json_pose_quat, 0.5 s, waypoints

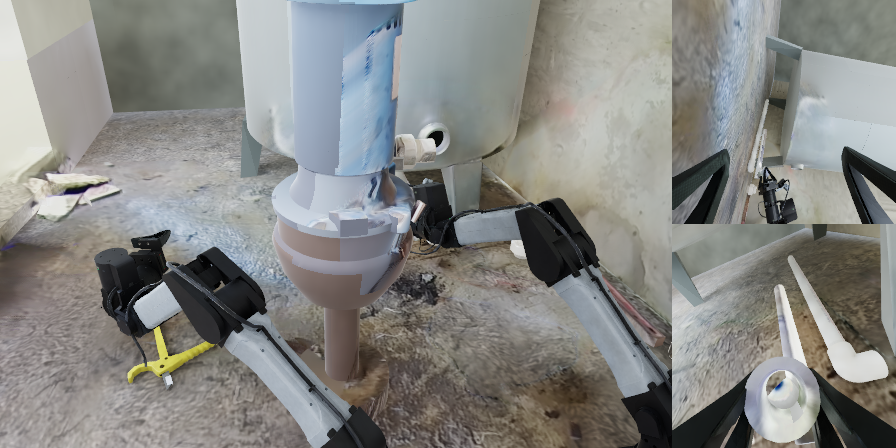R 662 -14 105, 93 0 -36, -11 -95 -31, 43. L 535 549 131, 92 -40 -2, 9 16 98, 97. Camera -447 335 748, 86 -12 -50, -14 -99 0
{"right": {"position": [0.662, -0.014, 0.105], "rotation": [0.095, -0.815, 0.136, -0.556], "gripper": 0.043}, "left": {"position": [0.535, 0.549, 0.131], "rotation": [0.617, 0.561, 0.444, 0.327], "gripper": 0.097}}

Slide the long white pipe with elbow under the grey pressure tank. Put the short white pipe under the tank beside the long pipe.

{"right": {"position": [0.702, -0.020, 0.065], "rotation": [0.103, -0.815, 0.143, -0.552], "gripper": 0.000}, "left": {"rotation": [0.614, 0.559, 0.448, 0.330], "gripper": 0.098}}
